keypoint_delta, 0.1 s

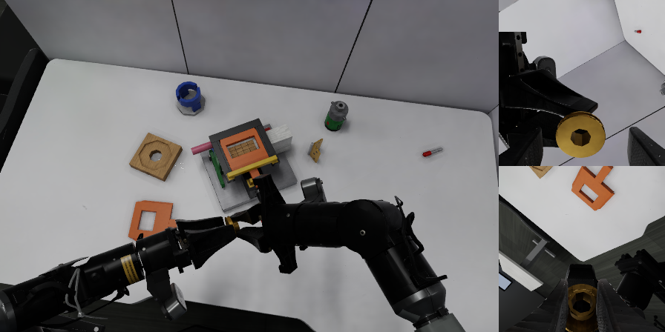R -12 582 144, -71 68 17, 28 50 -82, 19. L -43 582 134, 91 12 39, -29 86 42, 60. Camera 870, 0 92 38, 100 0 0

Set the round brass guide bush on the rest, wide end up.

R500500500505510484495490516 L507500501499504502501496497
